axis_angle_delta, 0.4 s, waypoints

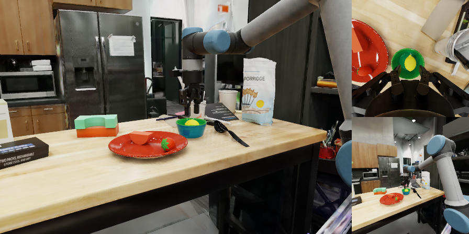R 614 34 96, 0 1 -100, 17 -99 -1, 53. Camera -35 723 292, 71 -66 -23, -68 -73 -1

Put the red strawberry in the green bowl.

position: -2.8 9.8 -0.3; rotation: 0.00 -0.02 1.00 23.9; gripper: 5.3
